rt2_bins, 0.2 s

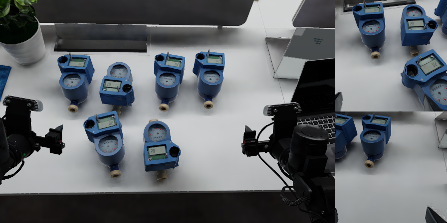R 327 -260 240, 82 15 -56, 17 -99 -1, 87. L 302 284 249, 79 -13 -60, -16 -99 1, 81. Camera -1 0 871, 50 -2 -87, 3 -100 4

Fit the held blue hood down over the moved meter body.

0 122 125 131 128 129 129 0 128 128 128 128 128 128 20
